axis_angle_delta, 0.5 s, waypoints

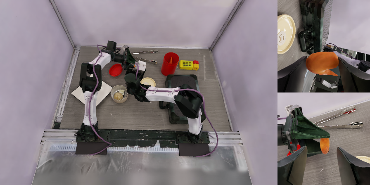R 375 51 218, 99 -14 -5, -15 -96 -23, 50. L 445 56 153, 1 -96 -27, 6 -27 96, 52. Camera -198 39 981, 47 -1 -88, 1 -100 1

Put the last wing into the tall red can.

right position: -0.2 -0.2 -0.2; rotation: -0.93 0.07 -0.35 1.5
left position: -0.1 -0.7 2.5; rotation: -0.48 -0.78 -0.41 4.0; gripper: 3.2
